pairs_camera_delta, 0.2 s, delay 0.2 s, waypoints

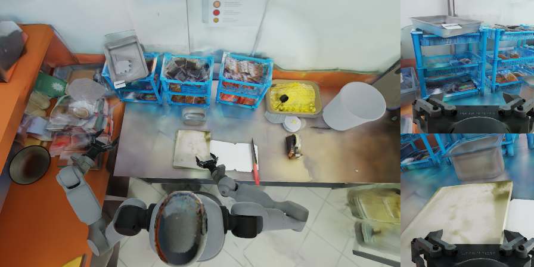R 17 136 1287, -42 -52 74, 90 -17 40, 102. L -497 -6 1103, 40 -73 56, 91 39 -14, 102. Camera 1289, 0 -35 -94

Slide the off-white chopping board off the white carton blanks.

R: position x=+37 y=-55 z=-20 rotation rx=+1.2 ry=+1.1 rz=-4.9
